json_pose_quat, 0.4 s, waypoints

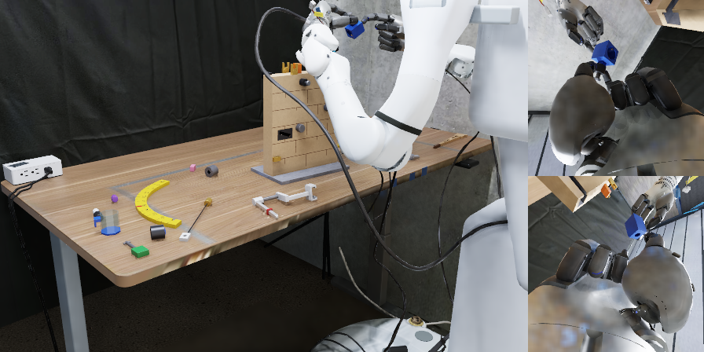R 406 -134 413, 25 96 -15, -96 23 -18, 47, tips -85 -135 225, -82 -192 226, -38 -138 130, -17 -140 127, 0 -149 119. L 418 -59 434, -12 -96 -27, 96 -18 20, 18, tips -52 157 217, -54 184 219, -22 149 125, -2 151 121, 15 158 110. Camera -520 1135 496, 69 -64 -32, -68 -73 0
{"right": {"position": [0.406, -0.134, 0.413], "rotation": [0.552, -0.515, 0.556, 0.348], "gripper": 0.047, "thumb": [-0.085, -0.135, 0.225], "index": [-0.082, -0.192, 0.226], "middle": [-0.038, -0.138, 0.130], "ring": [-0.017, -0.140, 0.127], "little": [0.000, -0.149, 0.119]}, "left": {"position": [0.418, -0.059, 0.434], "rotation": [0.446, 0.650, 0.459, -0.409], "gripper": 0.018, "thumb": [-0.052, 0.157, 0.217], "index": [-0.054, 0.184, 0.219], "middle": [-0.022, 0.149, 0.125], "ring": [-0.002, 0.151, 0.121], "little": [0.015, 0.158, 0.110]}}

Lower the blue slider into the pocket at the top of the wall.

{"right": {"position": [0.397, -0.152, 0.370], "rotation": [0.505, -0.546, 0.592, 0.310], "gripper": 0.050}, "left": {"position": [0.422, -0.064, 0.428], "rotation": [0.431, 0.695, 0.454, -0.353], "gripper": 0.000, "thumb": [-0.053, 0.156, 0.217], "index": [-0.054, 0.185, 0.219]}}
